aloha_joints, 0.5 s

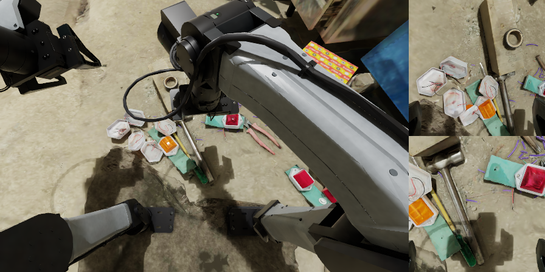R joints 38 92 91 -75 6 28, 274 1 207, 24 5 -97, 15 -99 -2, 98. L joints 24 86 104 -84 19 1, 304 263 307, 49 -13 -86, 25 -93 28, 90. Camera 62 -2 563, 37 0 -93, 1 -100 1
[0.423, 1.496, 1.823, -1.474, 0.324, 0.019, 0.91, 0.655, 1.610, 1.581, -1.316, 0.105, 0.493, 1.00]

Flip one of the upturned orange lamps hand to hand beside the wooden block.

[0.478, 1.544, 1.877, -1.489, 0.404, -0.049, 0.91, 0.818, 1.788, 1.675, -1.270, 0.124, 0.633, 1.00]
